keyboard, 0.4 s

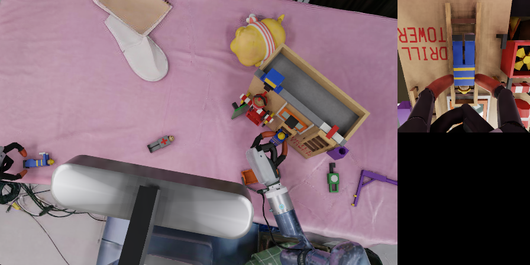R 222 997 170, 65 9 75, -75 -1 66, 27, tips 28 104 114, 23 126 139, 4 69 73, -14 77 67, -32 79 67. L -513 1071 109, 53 85 5, -11 1 99, 37, tips -17 91 121, -3 124 150, 7 71 81, 25 77 72, 45 80 77. Camera 1111, 0 98 18, 100 0 0

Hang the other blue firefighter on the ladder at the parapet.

R> x27 L> d6 f8 w1 z6 index 0 1 0
